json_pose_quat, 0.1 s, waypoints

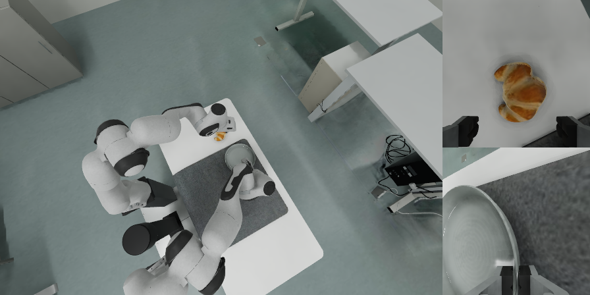R 654 36 30, 0 49 -87, 0 -87 -49, 5. L 616 322 82, 0 0 -100, 89 -45 0, 78. Camera 424 -62 1132, 14 26 -95, 88 -47 0
{"right": {"position": [0.654, 0.036, 0.030], "rotation": [0.255, -0.967, 0.000, 0.000], "gripper": 0.005}, "left": {"position": [0.616, 0.322, 0.082], "rotation": [0.000, 0.852, 0.524, 0.002], "gripper": 0.078}}

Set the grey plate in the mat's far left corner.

{"right": {"position": [0.655, 0.035, 0.029], "rotation": [0.252, -0.968, -0.002, 0.002], "gripper": 0.000}, "left": {"position": [0.628, 0.326, 0.075], "rotation": [-0.002, 0.843, 0.537, 0.001]}}
